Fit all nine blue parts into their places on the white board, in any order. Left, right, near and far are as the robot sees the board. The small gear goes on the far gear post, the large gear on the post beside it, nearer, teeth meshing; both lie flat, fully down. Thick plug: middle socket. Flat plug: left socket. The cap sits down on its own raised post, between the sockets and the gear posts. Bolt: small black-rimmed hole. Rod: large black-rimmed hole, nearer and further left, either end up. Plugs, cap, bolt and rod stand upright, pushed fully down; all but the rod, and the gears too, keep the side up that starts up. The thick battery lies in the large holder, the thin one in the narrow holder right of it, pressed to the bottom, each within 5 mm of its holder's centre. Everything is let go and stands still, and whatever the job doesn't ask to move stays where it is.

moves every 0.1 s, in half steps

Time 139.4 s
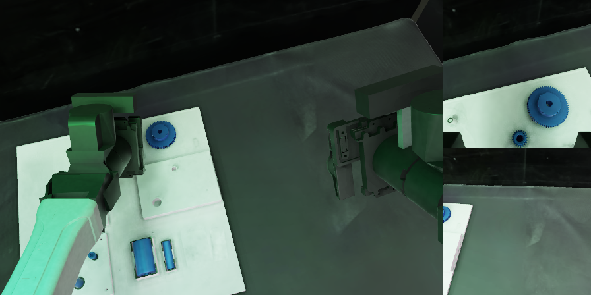C565 R539633306475565571594500533073 L449675326499569572600501500032

L502558524492502499500
L501558520492502499500
L501552520492502499500
L500546522494500500500
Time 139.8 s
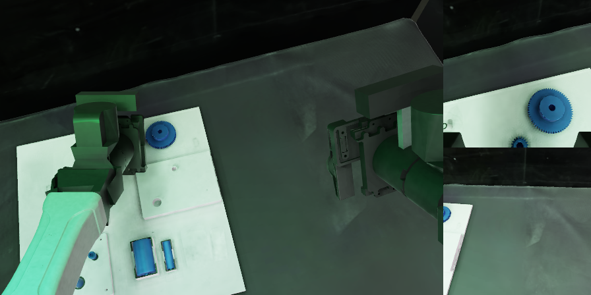C565 R539633306475565571594500533073 L449678328499570572600501500032

L502544524494500500500
L500546517494500500500
L501546509492500499500
L502546505492502499500
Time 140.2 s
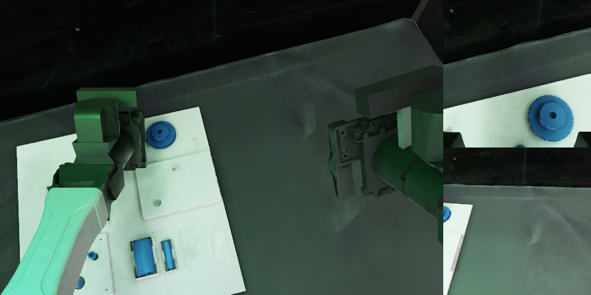C565 R539633306475565571594500533073 L449678330499569572600501500032

L502544505492502499500
L502544505492502499500
L502544505491500501500
L499540502491500501500
L501528498494500500500
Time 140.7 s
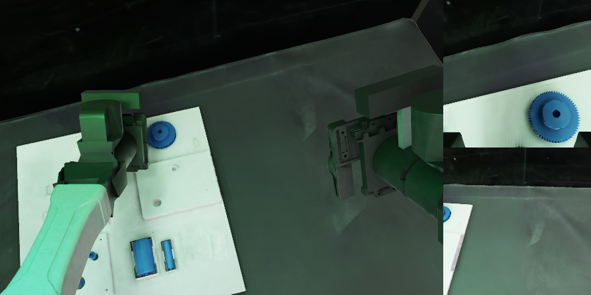C565 R539633306475565571594500533073 L449683330499572570600501500032

L502508501
L501496503
L500494504
L501496503
